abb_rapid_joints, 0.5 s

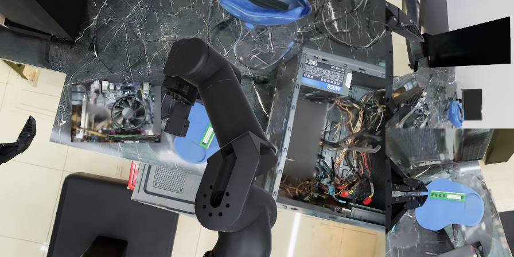R joints 75 -159 -44 -62 3 -45 70, 498 -255 82, -4 -43 -90, 9 90 -43, 9. L joints 47 14 6 -149 12 22 0, 371 232 156, 96 -12 -25, -13 -99 -3, 108. Camera 357 -173 950, 7 -5 -100, 23 -97 7
T_ROB_R: MoveAbsJ [74.9,-159.1,-43.5,-62.4,3.1,-45.0,70.0], vmax, fine, tool0;
T_ROB_R: g_MoveTo 9.4;
T_ROB_L: MoveAbsJ [46.8,14.1,6.4,-148.8,12.1,22.1,0.0], vmax, fine, tool0;
T_ROB_L: g_MoveTo 108.0;

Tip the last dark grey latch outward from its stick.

T_ROB_R: MoveAbsJ [73.2,-157.0,-43.7,-67.9,0.1,-37.9,71.8], vmax, fine, tool0;
T_ROB_R: g_MoveTo 10.5;
